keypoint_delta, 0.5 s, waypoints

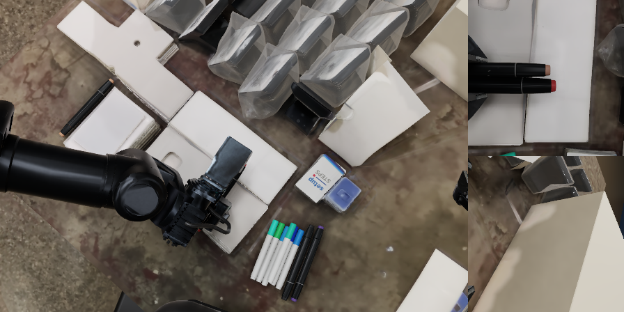R 436 894 126, 8 59 80, 100 0 -9, 107. L -40 1010 93, 13 97 18, 82 0 -58, 32. Camera 1093, 0 99 17, 100 0 0

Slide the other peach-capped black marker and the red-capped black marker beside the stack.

L333478626471502498525503464
